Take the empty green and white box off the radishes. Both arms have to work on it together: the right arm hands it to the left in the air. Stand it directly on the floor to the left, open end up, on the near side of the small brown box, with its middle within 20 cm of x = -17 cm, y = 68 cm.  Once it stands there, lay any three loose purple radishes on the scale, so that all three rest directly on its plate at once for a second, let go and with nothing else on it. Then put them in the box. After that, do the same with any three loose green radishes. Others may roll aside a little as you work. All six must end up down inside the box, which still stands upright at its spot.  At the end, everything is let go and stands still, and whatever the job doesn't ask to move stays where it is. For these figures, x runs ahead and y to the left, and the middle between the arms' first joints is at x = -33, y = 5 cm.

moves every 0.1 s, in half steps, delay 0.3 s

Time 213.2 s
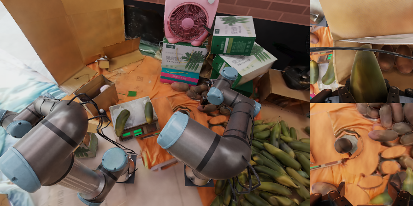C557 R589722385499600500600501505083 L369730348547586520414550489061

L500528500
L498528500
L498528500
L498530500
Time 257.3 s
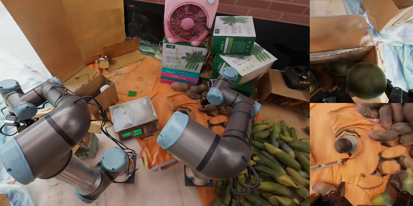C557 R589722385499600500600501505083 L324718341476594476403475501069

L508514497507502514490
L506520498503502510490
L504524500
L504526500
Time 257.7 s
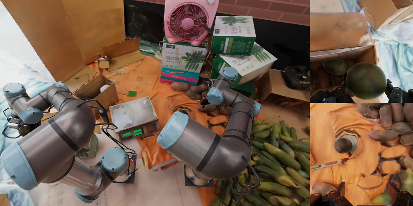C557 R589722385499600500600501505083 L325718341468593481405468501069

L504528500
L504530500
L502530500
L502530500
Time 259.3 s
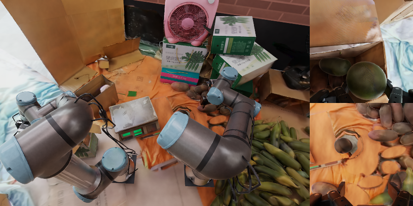C557 R589722385499600500600501505083 L325731340464591482407463501069

L500534502
L500534502
L500534502498500496490
L500534502
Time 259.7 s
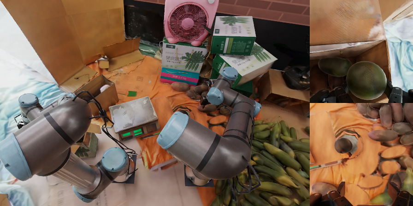C557 R589722385499600500600501505083 L325734340463591482407463501069

L500534502498500496490
L498534502498498496490
L498534500
L498534502498498496490
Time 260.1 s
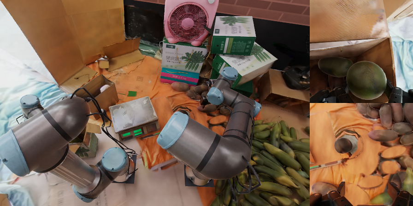C557 R589722385499600500600501505083 L325738341464592481407464501069

L498534502
L496532502498500494490
L496530502
L494530502500500494490
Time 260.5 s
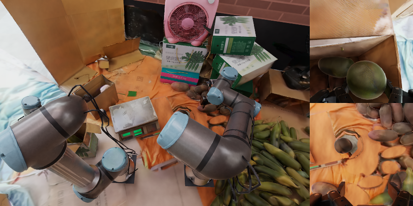C557 R589722385499600500600501505083 L325742341466592480406465501069

L494528502500500494490
L496522500
L496522500
L496520502500500496490
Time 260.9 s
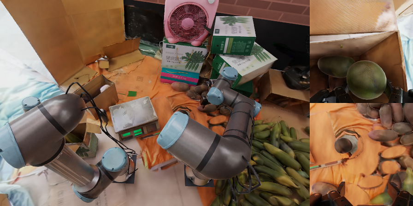C557 R589722385499600500600501505083 L324745341468592480406467501069

L496518502
L496518502500500496490
L496518502
L496516502500500496490
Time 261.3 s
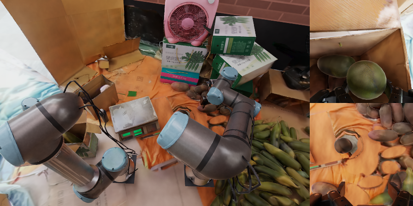C557 R589722385499600500600501505083 L324748341469593480405469501069

L496514502
L496514500
L498512500502500496490
L498512500
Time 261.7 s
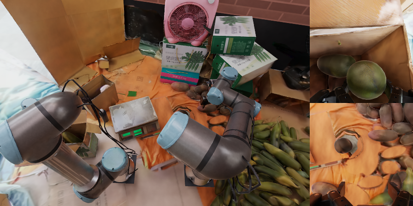C557 R589722385499600500600501505083 L323749342471593480405470501069

L498510502
L498510502
L498510502
L498508502
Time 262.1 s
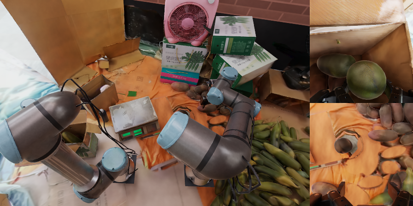C557 R589722385499600500600501505083 L323751342472594480404471501069

L498508500
L498508500
L498508500
L498508502500500498490
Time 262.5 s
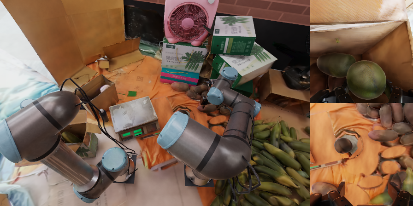C557 R589722385499600500600501505083 L322752342472594481404472501069

L498508502
L498508502
L498508502
L498506502
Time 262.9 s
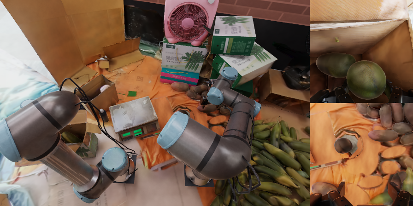C557 R589722385499600500600501505083 L322753342473594481404472501069

L500504502
hold
hold
hold
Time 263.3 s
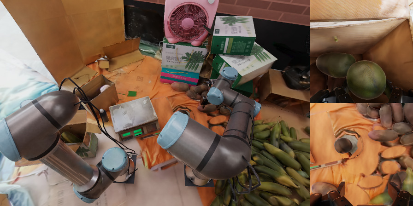C557 R589722385499600500600501505083 L322753342473594480404473501069

L500502500500500498514
L500502500500500498509
L500502500500500498509
L500500500500500500509
L500500500500500500507
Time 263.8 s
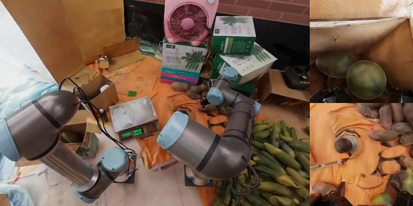C557 R589722385499600500600501505083 L322754342473594480404473501069

hold
hold
hold
hold
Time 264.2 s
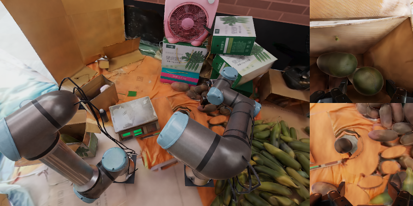C557 R589722385499600500600501505083 L322754343474595481404474501078

hold
hold
hold
hold
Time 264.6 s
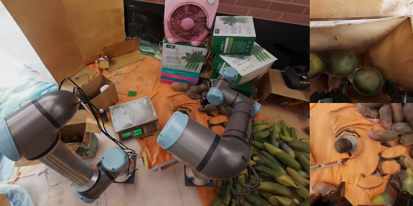C557 R589722385499600500600501505083 L322754342474595481404473501078

hold
L506484498
L512470497
L520446496
L526426496
L530398498
L530376500
L530354502
L529338506
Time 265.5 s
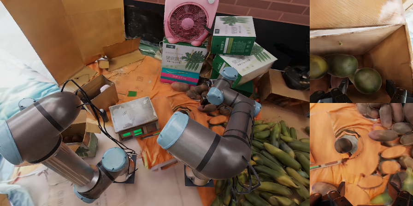C557 R589722385499600500600501505083 L324748342474594481404473501078

L539338517506498494511
L550342528511494487511
L572358547518490479511
L587370560526488470510
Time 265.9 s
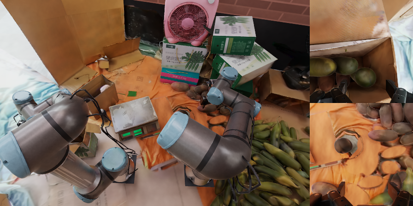C557 R589722385499600500600501505083 L327732342474595480404473501078

L598382571529486466500
L604390574531484462500
L589410565527486466500
L574426555524488472500
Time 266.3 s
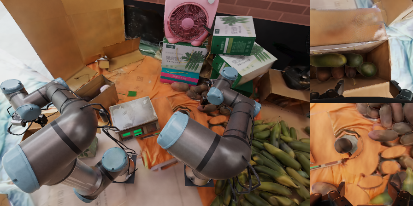C557 R589722385499600500600501505083 L335715346482597486402481496088

L551450538517492481500
L532468524509494489500
L517482515506498494500
L509490507
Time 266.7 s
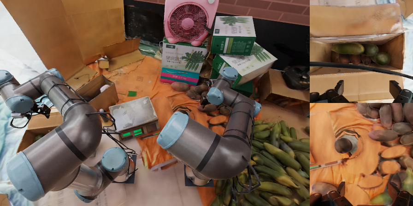C557 R589722385499600500600501505083 L345704354496600497401496488088

L504496506
L502498504
hold
hold
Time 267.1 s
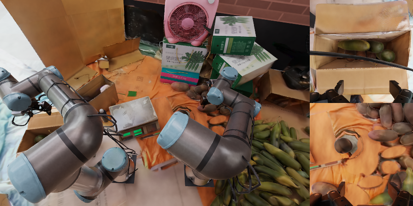C557 R589722385499600500600501505083 L348701356500600500401500487088

hold
hold
hold
hold
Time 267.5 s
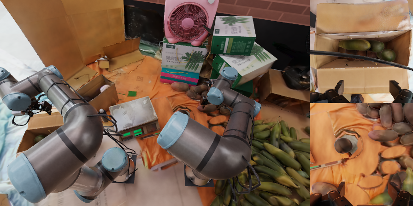C557 R589722385499600500600501505083 L348701357500600500401500487088

hold
hold
hold
hold
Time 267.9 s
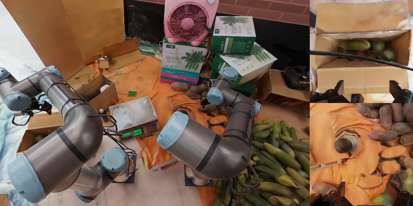C557 R589722385499600500600501505083 L348701357500600500401500487088

hold
hold
hold
hold
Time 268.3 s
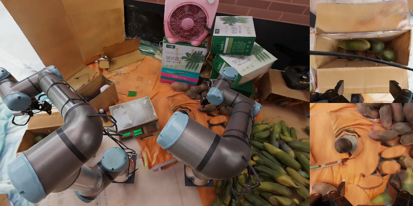C557 R589722385499600500600501505083 L348701357500600500401500487088

hold
hold
hold
hold
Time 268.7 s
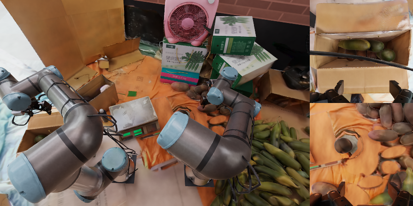C557 R589722385499600500600501505083 L348701357500600500401500487088

done
